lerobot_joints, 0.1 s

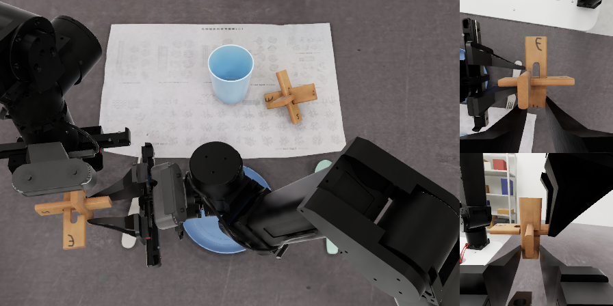R joints 52 124 54 66 -45 -6, 217 163 99, -11 99 -5, 99 12 5, 27. L joints -25 97 86 -87 3 149, 245 186 139, -15 1 -99, -13 99 3, 27. Camera -7 -15 712, 45 -1 -89, -1 -100 1
{"right_j1.pos": 51.6, "right_j2.pos": 123.9, "right_j3.pos": 54.4, "right_j4.pos": 65.5, "right_j5.pos": -45.0, "right_j6.pos": -6.4, "right_grip.pos": 31, "left_j1.pos": -24.9, "left_j2.pos": 96.8, "left_j3.pos": 85.8, "left_j4.pos": -87.1, "left_j5.pos": 2.7, "left_j6.pos": 148.8, "left_grip.pos": 31}

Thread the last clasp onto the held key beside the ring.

{"right_j1.pos": 51.6, "right_j2.pos": 123.9, "right_j3.pos": 54.5, "right_j4.pos": 65.6, "right_j5.pos": -45.1, "right_j6.pos": -6.4, "right_grip.pos": 0, "left_j1.pos": -24.9, "left_j2.pos": 96.8, "left_j3.pos": 85.8, "left_j4.pos": -87.1, "left_j5.pos": 2.7, "left_j6.pos": 148.8, "left_grip.pos": 1}
